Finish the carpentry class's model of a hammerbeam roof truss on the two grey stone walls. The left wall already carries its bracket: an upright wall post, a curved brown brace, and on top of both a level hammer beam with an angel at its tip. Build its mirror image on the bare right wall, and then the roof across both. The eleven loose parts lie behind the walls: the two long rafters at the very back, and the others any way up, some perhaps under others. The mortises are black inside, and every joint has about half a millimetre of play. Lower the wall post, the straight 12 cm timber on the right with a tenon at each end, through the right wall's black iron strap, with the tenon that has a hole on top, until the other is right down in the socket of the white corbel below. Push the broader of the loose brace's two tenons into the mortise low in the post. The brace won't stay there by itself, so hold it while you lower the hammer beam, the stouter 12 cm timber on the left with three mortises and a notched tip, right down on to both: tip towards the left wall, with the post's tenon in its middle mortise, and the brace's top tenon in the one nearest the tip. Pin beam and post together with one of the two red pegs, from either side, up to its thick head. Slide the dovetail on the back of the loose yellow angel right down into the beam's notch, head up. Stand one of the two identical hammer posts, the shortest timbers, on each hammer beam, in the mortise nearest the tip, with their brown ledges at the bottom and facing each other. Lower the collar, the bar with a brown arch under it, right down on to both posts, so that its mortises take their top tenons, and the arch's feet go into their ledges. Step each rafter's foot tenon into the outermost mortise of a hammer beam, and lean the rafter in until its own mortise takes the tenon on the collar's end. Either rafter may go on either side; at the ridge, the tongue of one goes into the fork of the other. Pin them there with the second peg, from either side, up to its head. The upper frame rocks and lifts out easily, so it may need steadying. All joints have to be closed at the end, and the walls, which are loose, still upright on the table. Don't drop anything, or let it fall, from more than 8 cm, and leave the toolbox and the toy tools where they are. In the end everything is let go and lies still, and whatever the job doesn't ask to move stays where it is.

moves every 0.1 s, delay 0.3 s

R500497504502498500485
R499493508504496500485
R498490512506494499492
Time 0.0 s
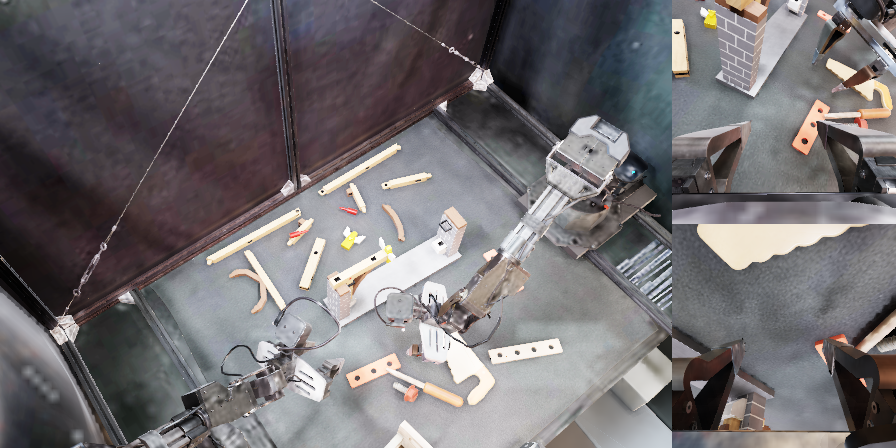C559 R537795363457590509490506401062 L498779349559558556421525556063

R497485513506494500500
R496482513505495500500
R495478512504495501500
R495475515505493501500
R496473519507492500500
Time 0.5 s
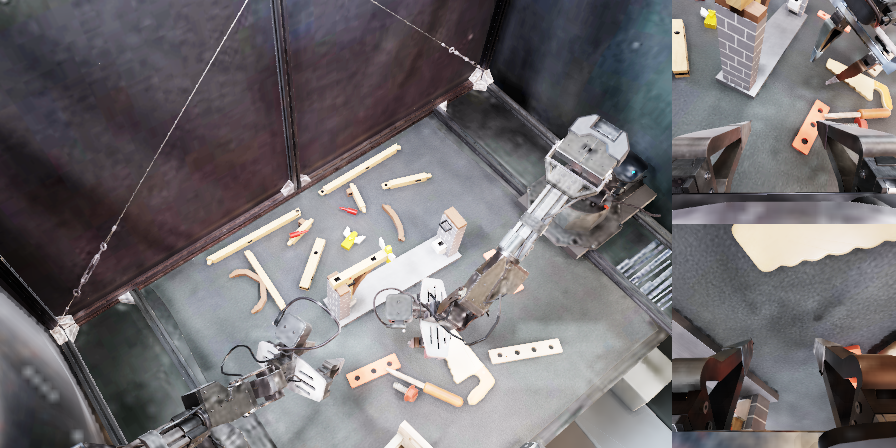C559 R538795367459590514498514401048 L498779349559558556421525556063

R494468529510491499500
R494463536512490497500
R493459550513492495500
R494456558514494494500
R498457567511502492500
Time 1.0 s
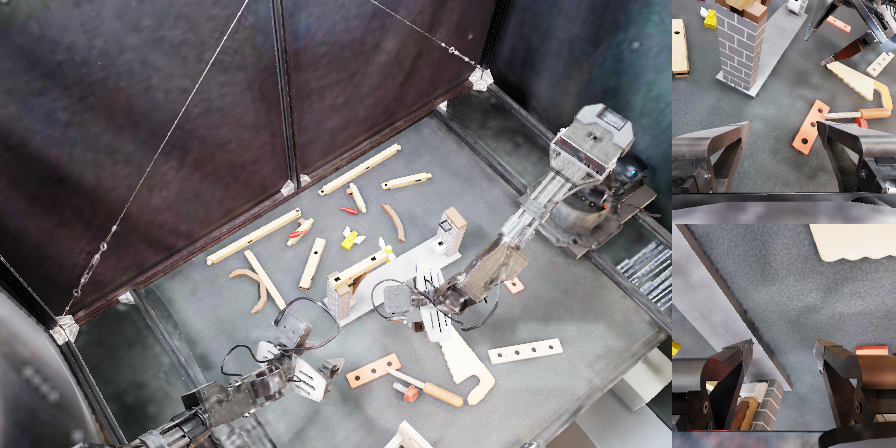C559 R537788376461590520512527404048 L498779349559558556421525556063

R502460570509508491500
R509469572503521491500
R514477571499531492500
R518486560496539495500
R519492550495544497500
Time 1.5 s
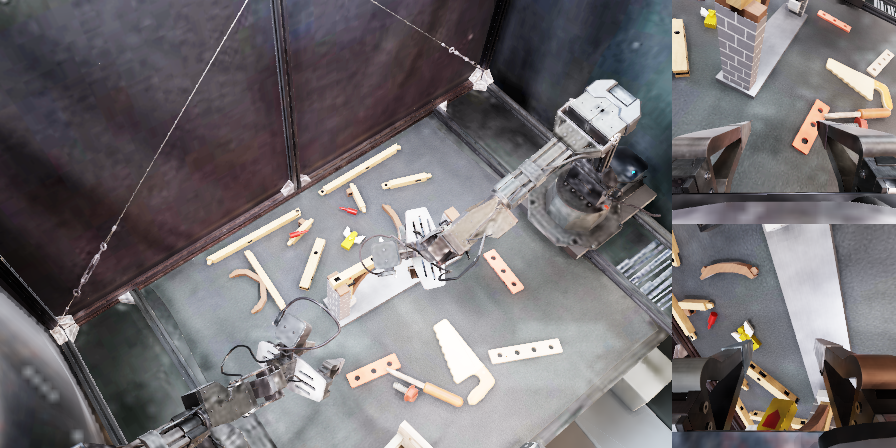C559 R537774403474589537518542411048 L498779349559559556421525556063

R519498536495545500500
R518500529496545501500
R516502522498545502500
R515504520499546502500
R513506516501545502500
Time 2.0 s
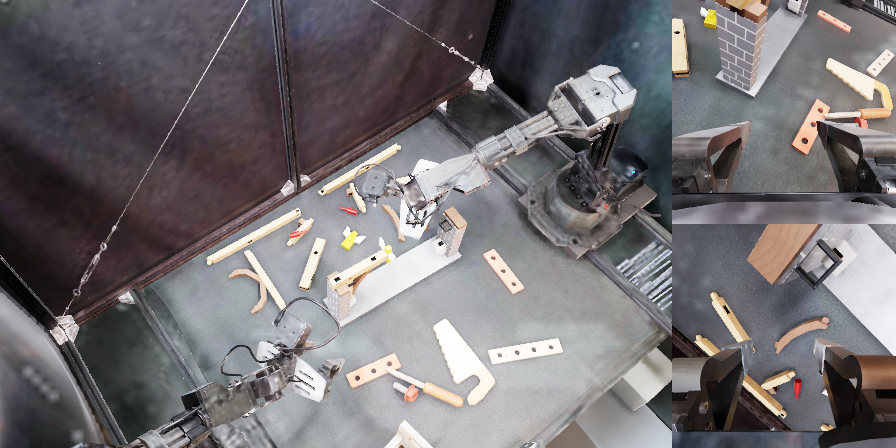C559 R545771426505592539464538415048 L498779349559559556421525556063

R511508515502545501500
R509509513504545500500
R507509513505545500500
R503508512506545500500
R500507513507545500500
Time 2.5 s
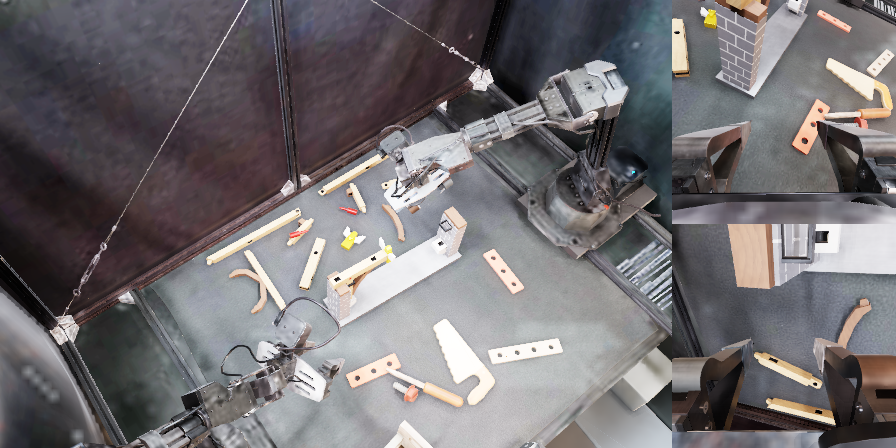C559 R551774434527592528416537460048 L498779349559559556421525556063

R496507514509545501500
R494507514510544501500
R491507516511543501500
R488508517512543501500
R481509522513542502500
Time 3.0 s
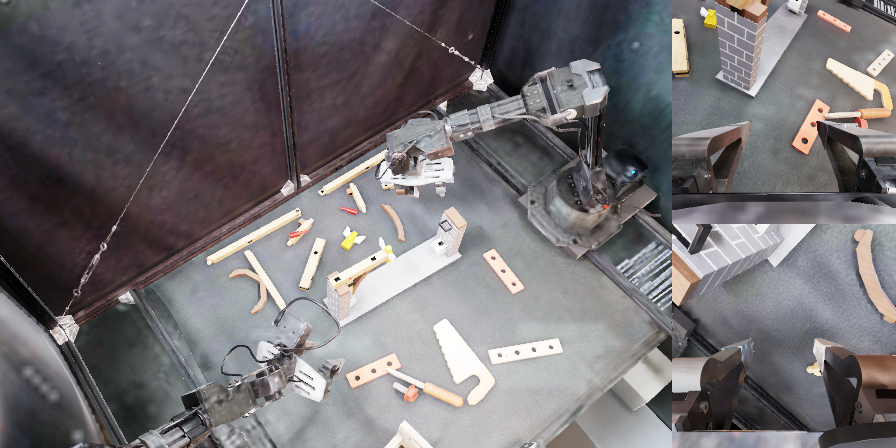C559 R552778439542590515412536530048 L498779349559559556421525556063

R476510524514541503500
R470512528514536506500
R465513529514531508500
R464513527512521509500
R465513524510514509500
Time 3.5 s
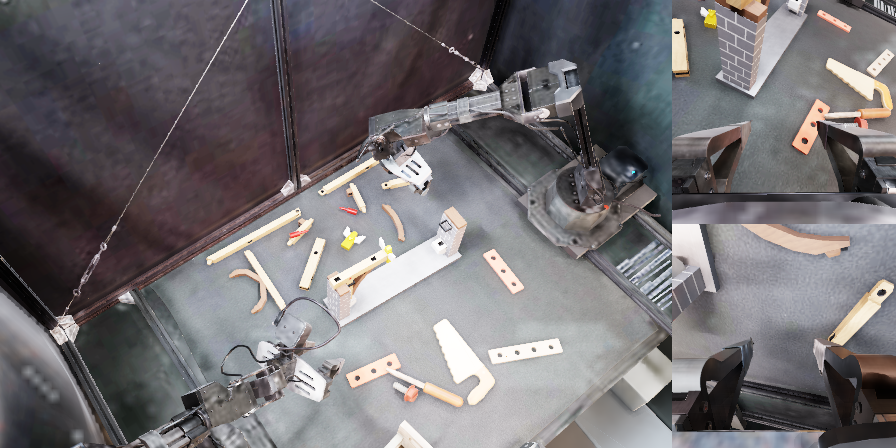C559 R545783448545589505449521584048 L498779349559559556421525556063

R474514517507508507500
R482515511504505505500
R490509507502502503500
R494503505
R497499503
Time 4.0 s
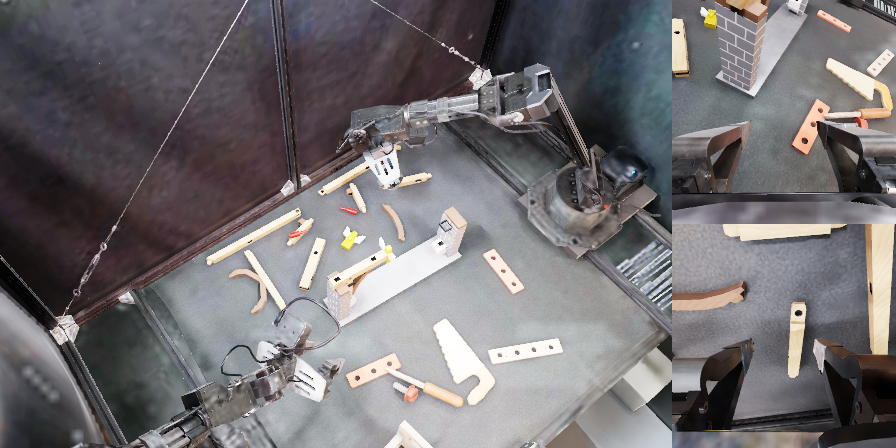C559 R533790457536593508473503596048 L498779349559559556421525556063

R497498502
R497497503
R498498503
R498498502
hold
hold
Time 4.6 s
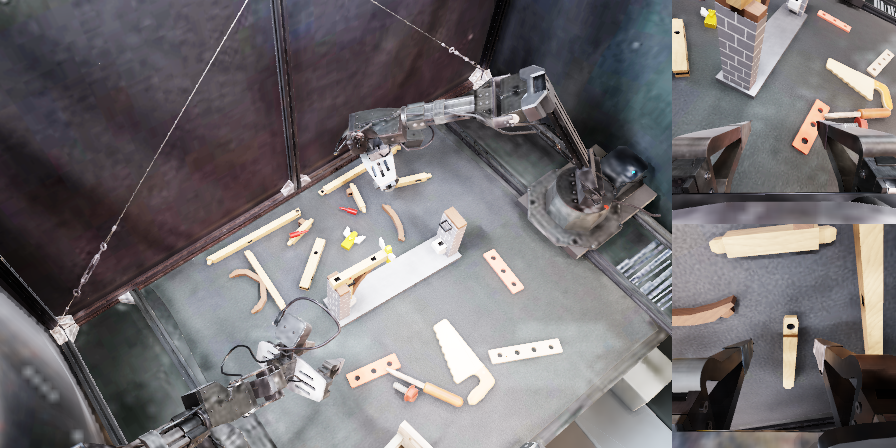C559 R531792459535593508474501596048 L498779349559559556421525556063

hold
R500502501
R500505501500501501500
R500504501
R502507501
R503510500
R503508499
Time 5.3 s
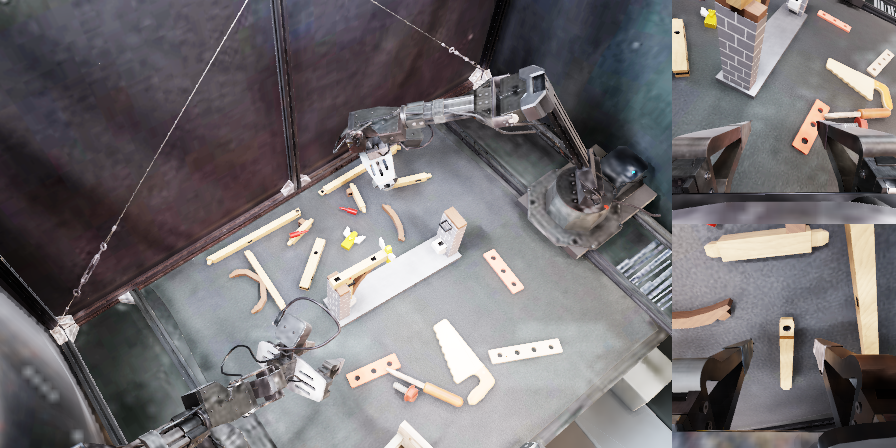C559 R530792459534594508475500597048 L498779349559559556421525556063

R504509499
R504510499
R503509499
R503509499
R503510499
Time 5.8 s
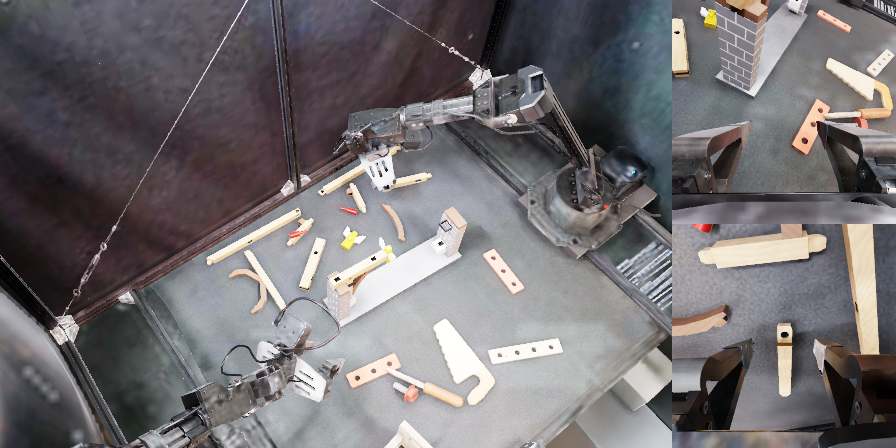C559 R530794459533594508475500597048 L498779349559559556421525556063

R503508499
R504508499
R504508499
R503508499
R504509499
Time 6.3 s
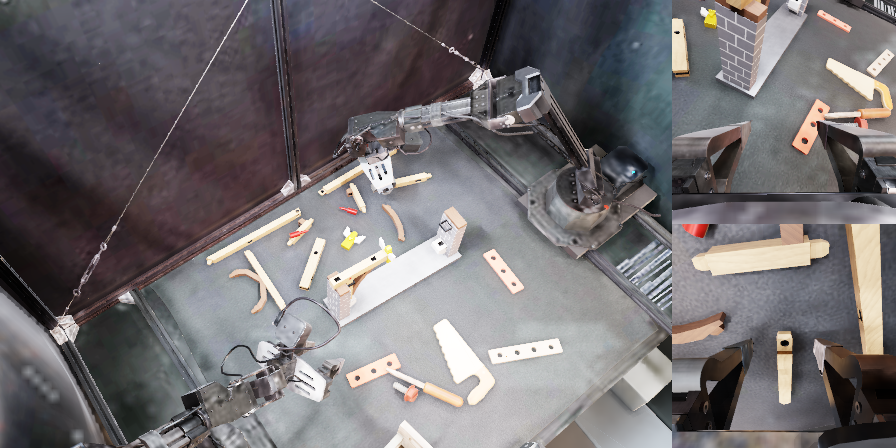C559 R530797459533594508475500597048 L498779349559559556421525556063

R503508499
R503508499
R503509499
R504509499
R504509499
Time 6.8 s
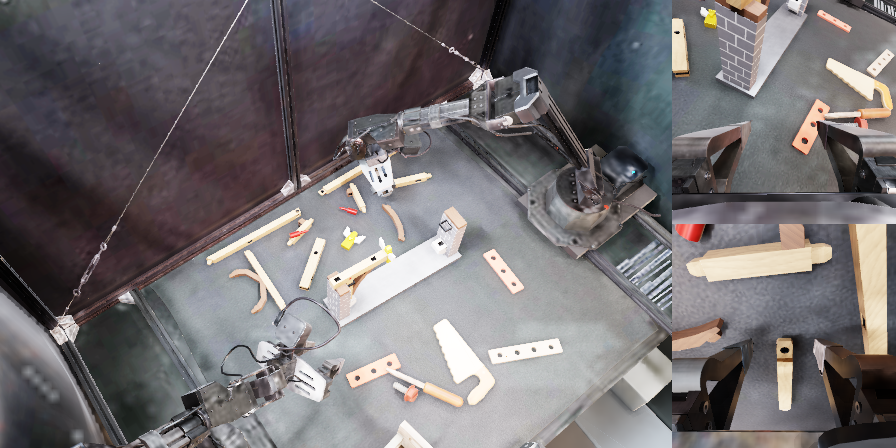C559 R530799460533594508475500597048 L498779349559559556421525556063

R504509499
R504509499
R500500500500500500500
hold
R500500500
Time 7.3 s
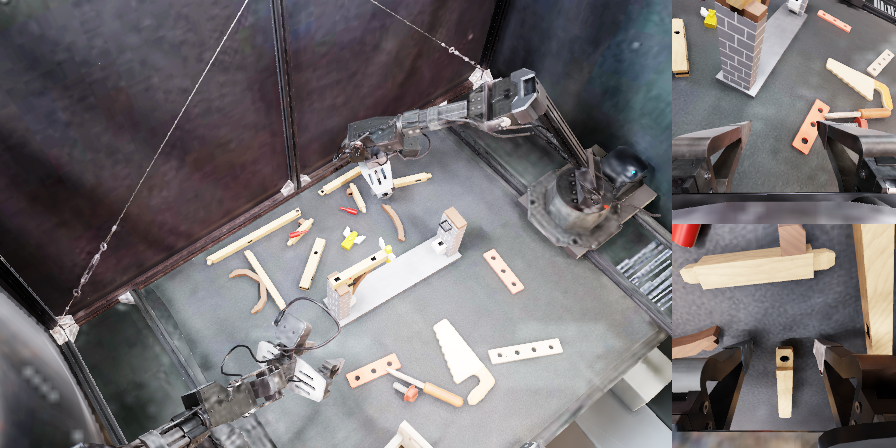C559 R530801460533594508475500597048 L498779349559559556421525556063

hold
R501498500
R502498500
R503498501
R505499502
R505499502
R504498501
R504498501
R504499501
R503498500
R504499501
R502499500
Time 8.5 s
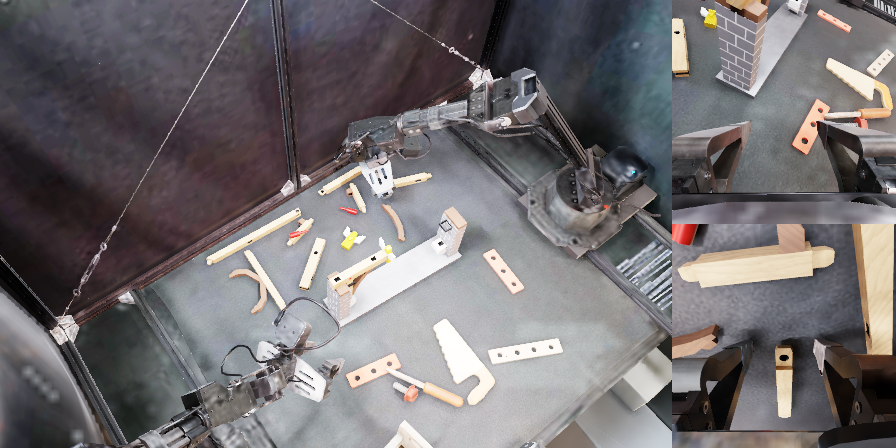C559 R530801460533594508475500597048 L498779349559559556421525556063

hold
hold
hold
R500499500500500501460
R500499500500500501460
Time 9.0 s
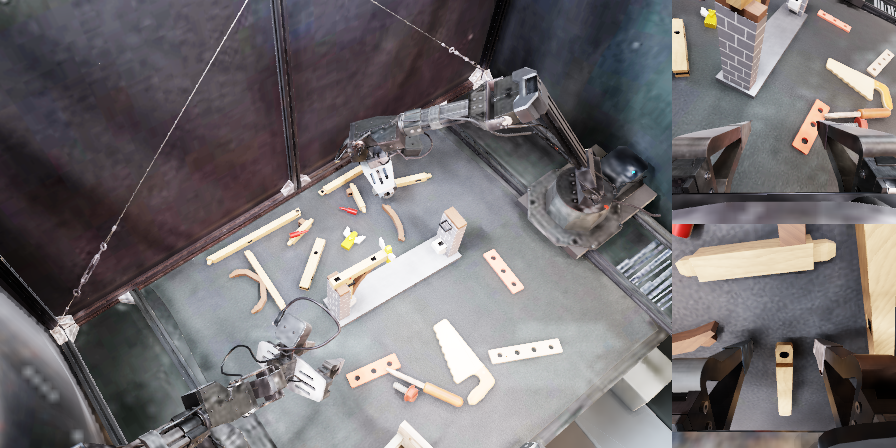C559 R531801460533594508475500597048 L498779349559559556421525556063

R499499501500500500465
R499499501500500500485
R499499500500500500488
R498498500500500500488
R499499499500500500488
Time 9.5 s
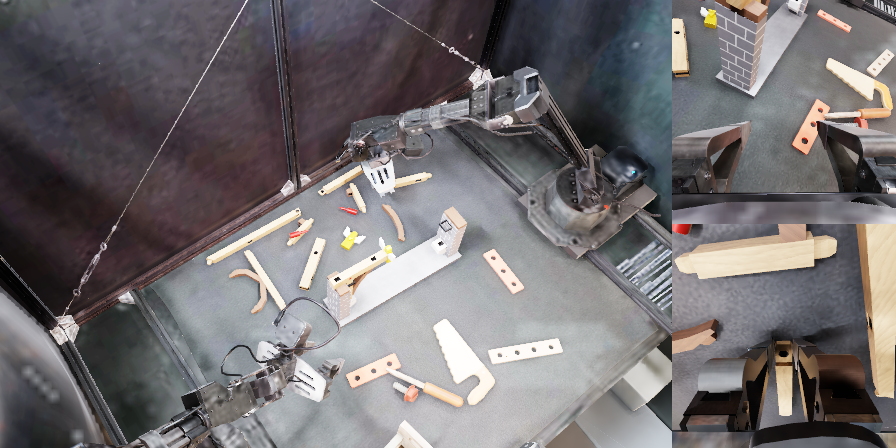C559 R531801460533594508475500597013 L498779349559559556421525556063

R498499499
hold
hold
hold
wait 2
R501489499500499500490
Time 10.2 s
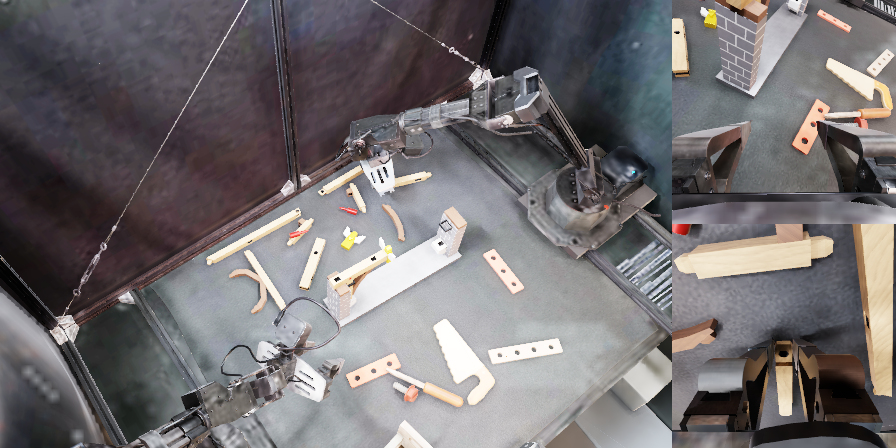C559 R531800460533594508475500597013 L498779349559559556421525556063

R503478499499499499490
R513467490492493495490
R521461482485488492490
R526459470475482491490
R528460462468478492490
R524461459464476496490
R520462458462476499490
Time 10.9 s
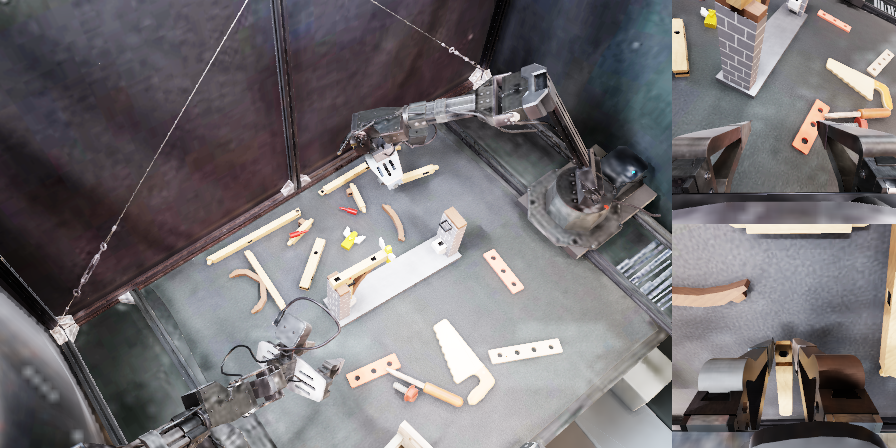C559 R536791456541591501465515593013 L498779349559559556421525556063

R514461459461476504490
R510461461461477507490
R505460464462478511490
R502459466463479514490
R499456468463480518490
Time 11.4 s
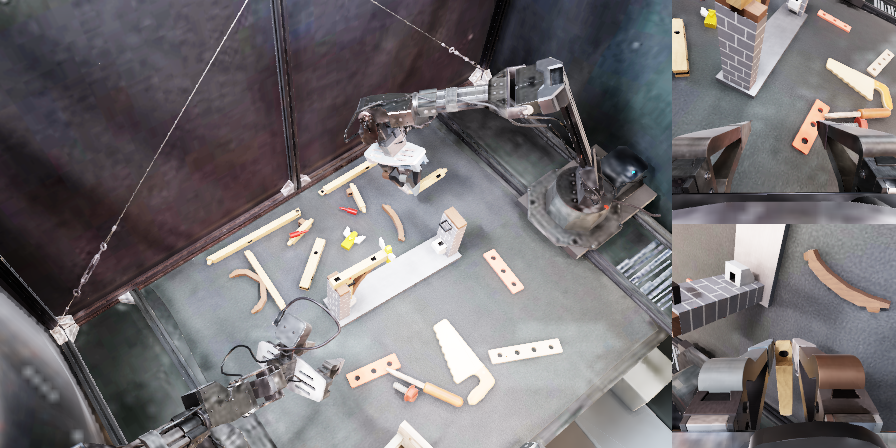C559 R544776438549582469435558550013 L498779349559559556421525556063

R497454470463481521490
R498453472463482523490
R498452474464483524490
R504450476465485523490
R509449477465486522490
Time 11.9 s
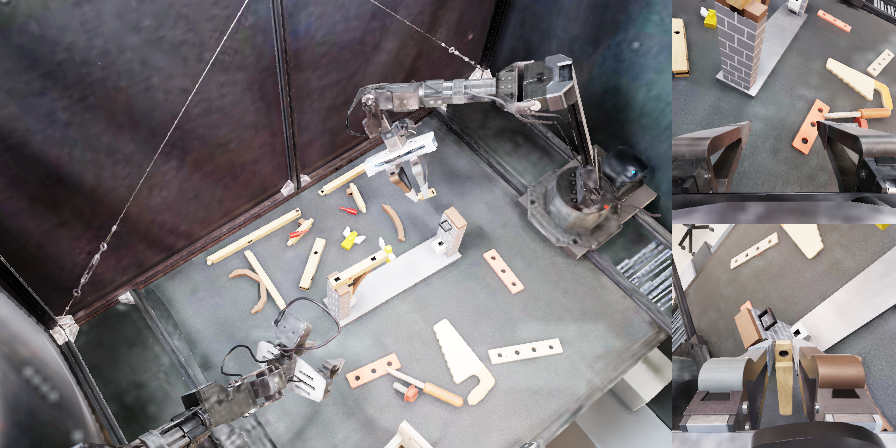C559 R545759424547567442414550489013 L498779349559559556421525556063

R520454482469488515490
R529459484473490508490
R530478491482493501490
R528493495489496497490
R519506500494499497490
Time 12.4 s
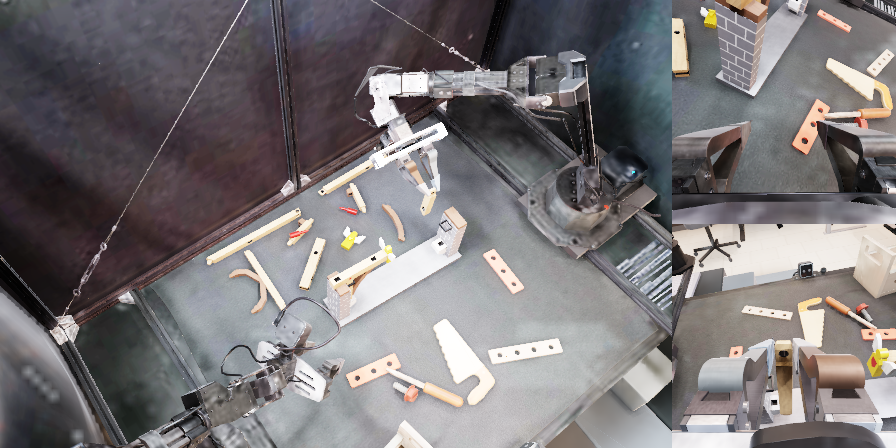C559 R549740414546546424412508453013 L498779349559559556421525556063

R513512502497500498490
R507509502
R504504500
R502500499
R501499499
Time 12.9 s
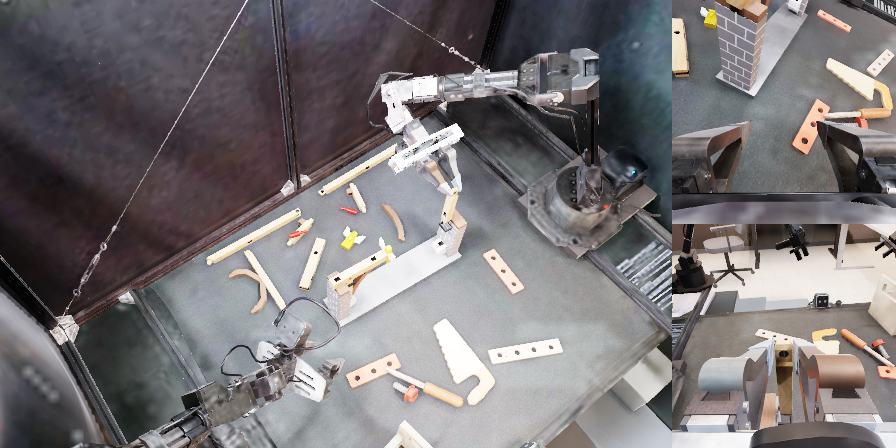C559 R558740414551535422415504447013 L498779349559559556421525556063

hold
R501498499
R500498499
hold
hold
hold
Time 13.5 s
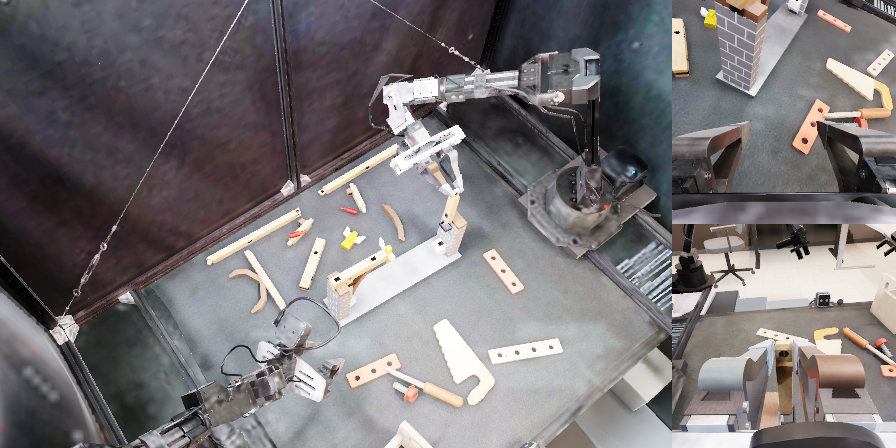C559 R558740414551535421415504447013 L498779349559559556421525556063

hold
R500501500
R501502500499501501490
R501502500
R501502500
R501503500
R501505500
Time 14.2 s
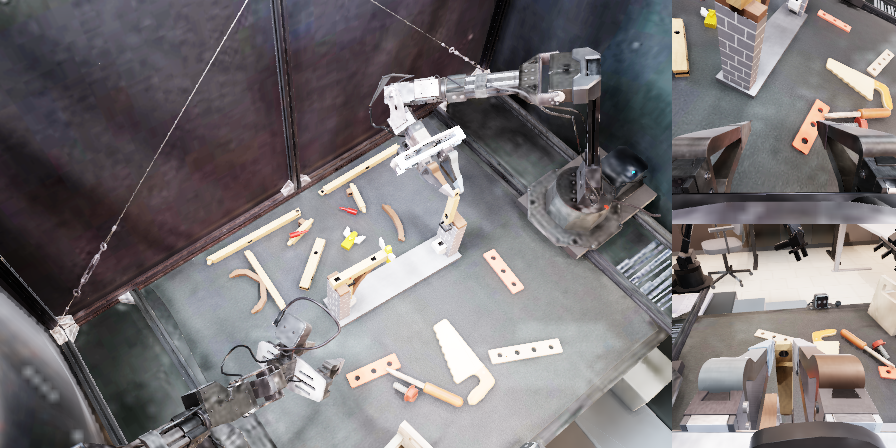C559 R558741413550534420415503448013 L498779349559559556421525556063

R500506500
R500507500
R500508501
R500510501
R500508501
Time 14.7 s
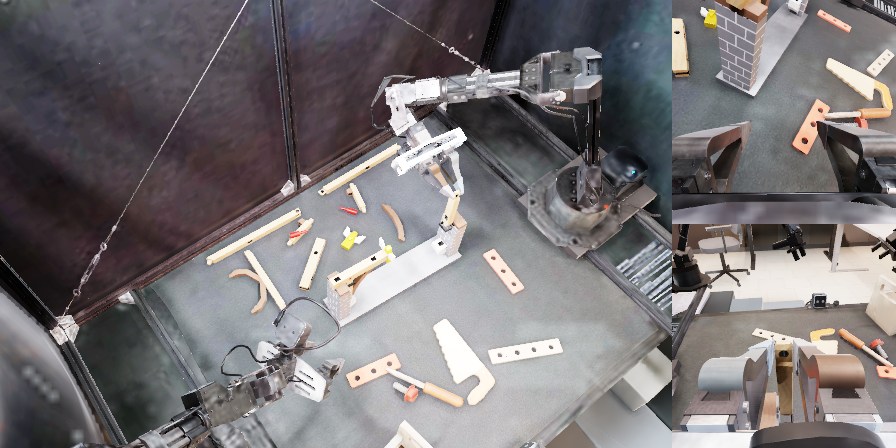C559 R559742413549534420414501448013 L498779349559559556421525556063

R499506500
R499505501
R499505501
R499505501
R499505501
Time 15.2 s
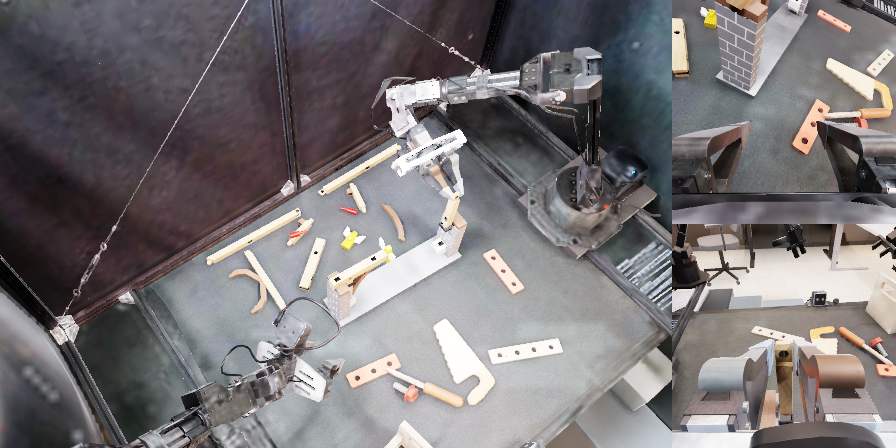C559 R559743413549535420414501448013 L498779349559559556421525556063

R499504500
R499503500
R500502500
hold
hold
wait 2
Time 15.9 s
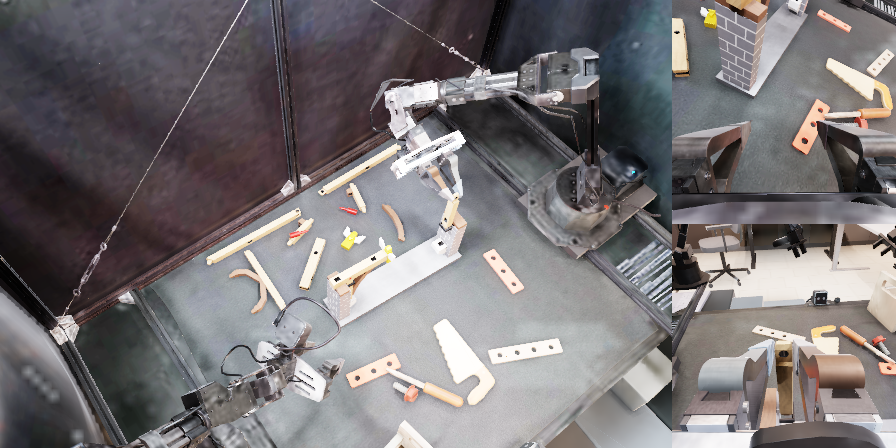C559 R559744413549534420414502448013 L498779349559559556421525556063

R500501500
hold
R500503500
R500505500
R500506500
R500507499
R500508499
R501509500
R501508500500500499490
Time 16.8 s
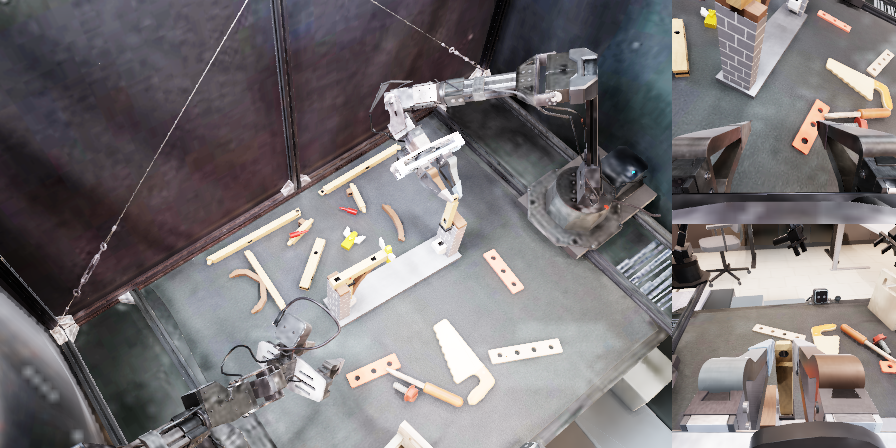C559 R559745414549534420415502448013 L498779349559559556421525556063

R501508500
R501509501
R501508500
R501508500
R502508500
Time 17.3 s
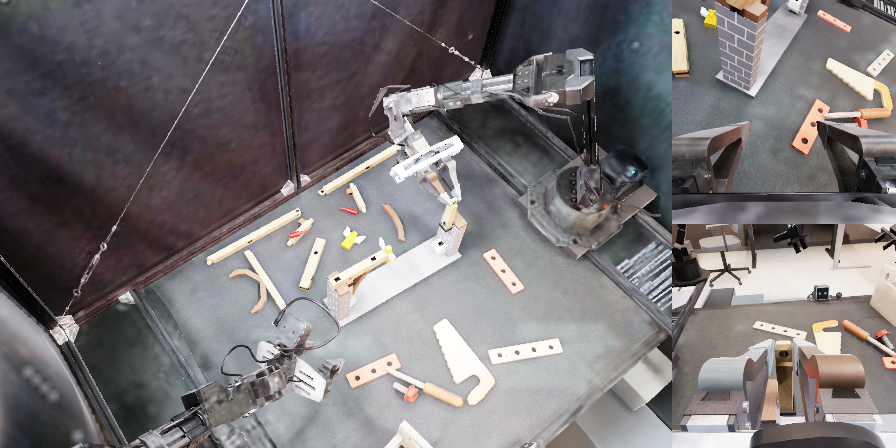C559 R559749414550534420415503448013 L498779349559559556421525556063

R501508500
R501508501
R502509500
R502508500
R502508500
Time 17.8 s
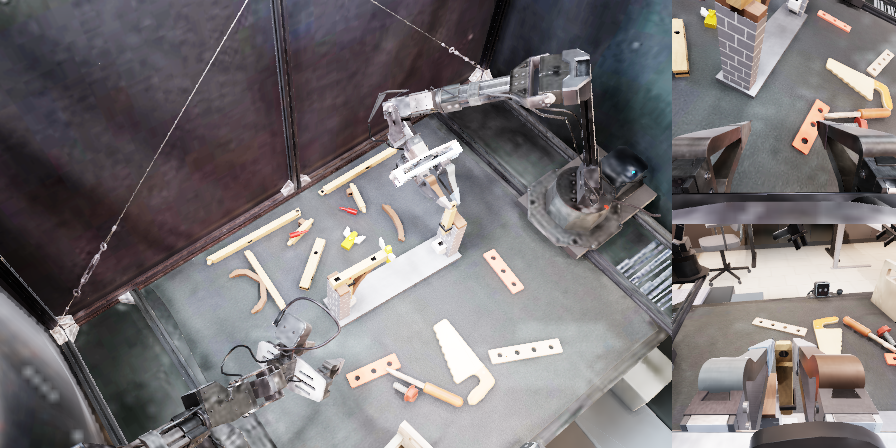C559 R559752414550534420415503448013 L498779349559559556421525556063

R502508500
R502508501
R502508500
R502509500
R502508500
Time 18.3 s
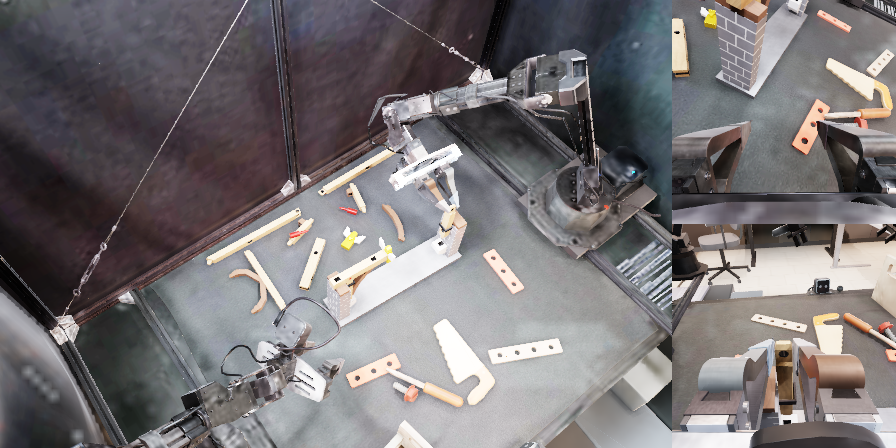C559 R559755414549534420414503448013 L498779349559559556421525556063

R503509501
R502509501
R502508500
R503507500
R502507500
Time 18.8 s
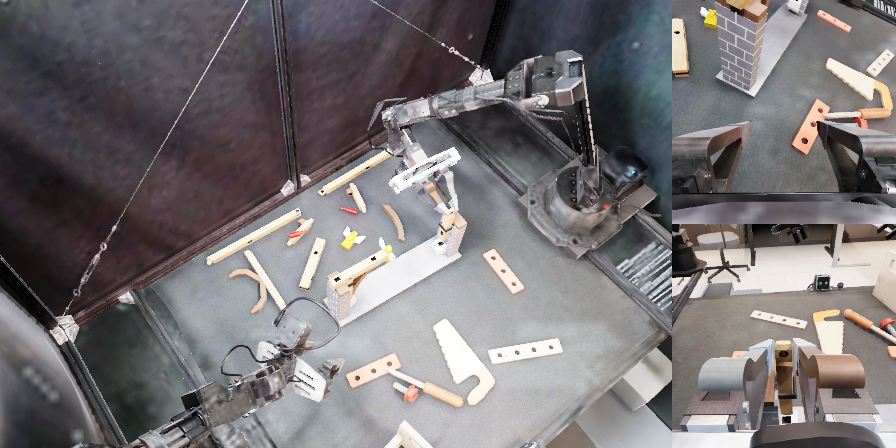C559 R559758414549534420414502448013 L498779349559559556421525556063

R502507500
R502507500
R502506500
R502506500
R502507499499499499490
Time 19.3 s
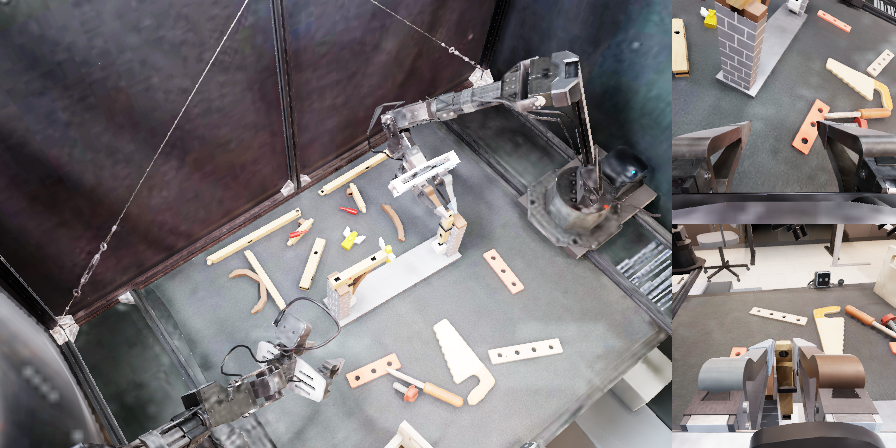C559 R559761414549534420414503448013 L498779349559559556421525556063

R502507499
R502506499
R502507499
R502508499501499500490
R502509499503499499490
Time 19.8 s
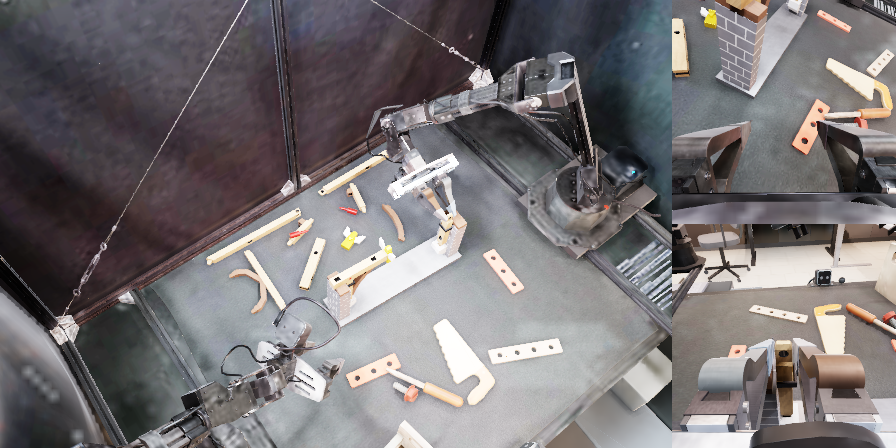C559 R559763414550533420415503448013 L498779349559559556421525556063

R502510499504499498490
R502508499502499498490
R502508499
R502509499
R500500500500500500490
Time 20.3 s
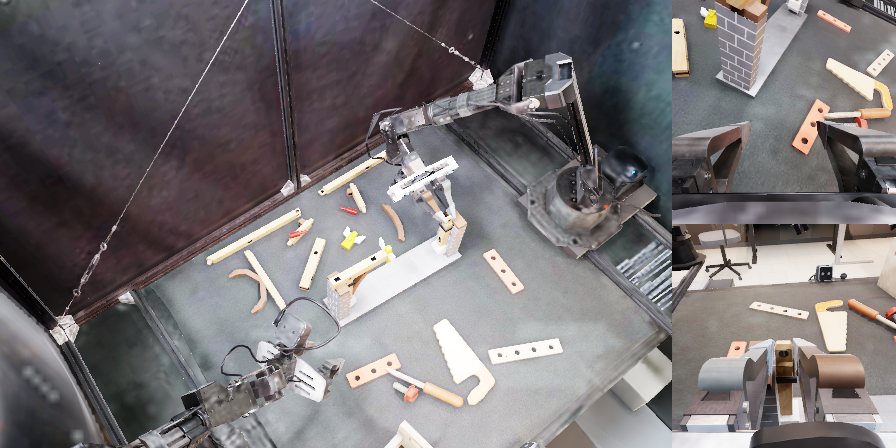C559 R559765413550534421415503448013 L498779349559559556421525556063

R500500500
hold
hold
R500501500500500500514
R500501500501500500514
R500501500501500500511
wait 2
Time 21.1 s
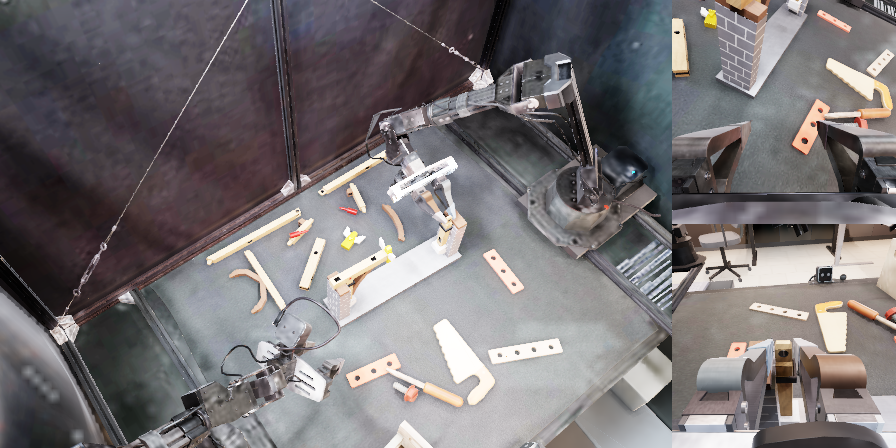C559 R559765413550534420415504448019 L498779349559559556421525556063

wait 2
R498497504
R495495508
R491493515
R488492520
R486492526502501500500
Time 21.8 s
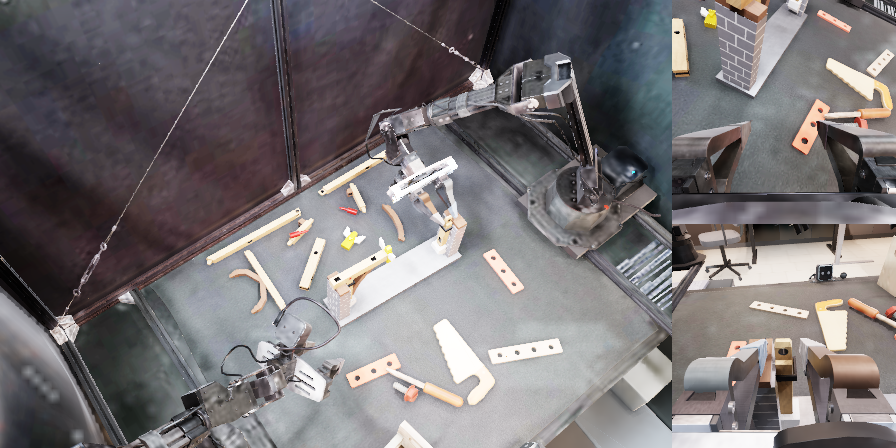C559 R558765414550534421415504448025 L498779349559559556421525556063

R485493530505500500500
R493508527518500501500
R502521523530500502500
R507531521539500504500
R509532519543499505500
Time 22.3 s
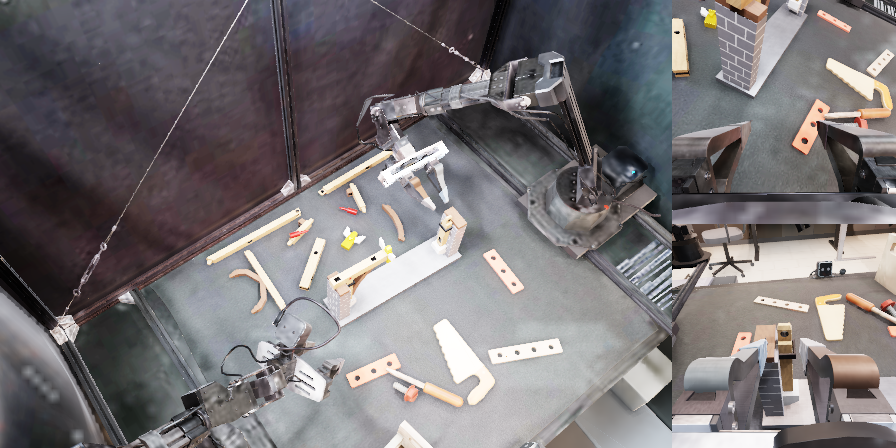C559 R554763422551538423415507447025 L498779349559559556421525556063

R506531521545499508500
R502530523545500510500
R495523526544499515500
R490519526542498518500
R481510521539496523500
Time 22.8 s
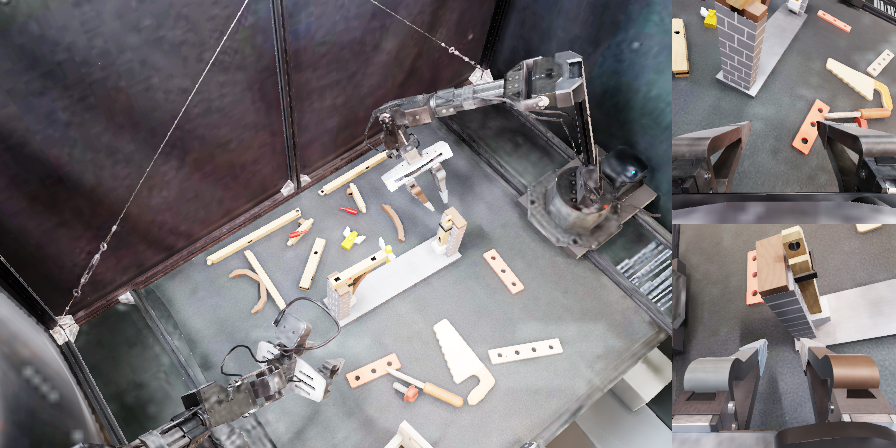C559 R556778431549576457414532460025 L498779349559559556421525556063

R474504517536495527500
R467496507529492528500
R463490500523490529500
R464489494517491525500
R465491490513491521500
